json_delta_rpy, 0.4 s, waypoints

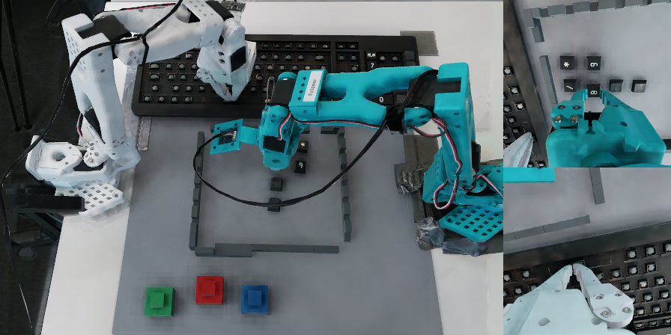R -147 -92 24, 0 0 -100, -15 -99 0, 0. L -52 -4 24, -3 -2 -100, 100 -5 -3, 14. Camera 228 -9 582, -42 -5 -91, -8 100 -1

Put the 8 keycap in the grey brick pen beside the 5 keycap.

{"right": {"position": {"x": 0.0, "y": 0.0, "z": -0.1}, "rotation": {"roll": 0.0, "pitch": 0.0, "yaw": -0.1}}, "left": {"position": {"x": 5.0, "y": 1.9, "z": -3.2}, "rotation": {"roll": 0.1, "pitch": 0.0, "yaw": -0.1}, "grip": 0.26}}
